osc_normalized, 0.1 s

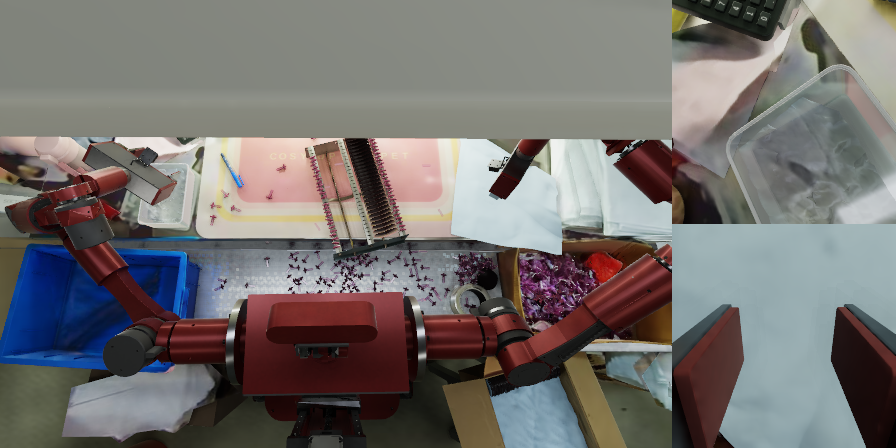R 396 -452 214, -18 -3 -98, 79 -60 -13, 36. L 448 413 279, 58 -2 -81, -50 -80 -34, 92. Base. Camera 65 -20 1036, 28 0 -96, -2 -100 0

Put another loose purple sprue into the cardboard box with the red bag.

[0.305, 0.223, -0.015, 0.133, -0.123, 0.124, 0.22, 0.000, 0.000, 0.000, 0.000, 0.000, 0.000, -1.00, 0.000, 0.000, 0.000]
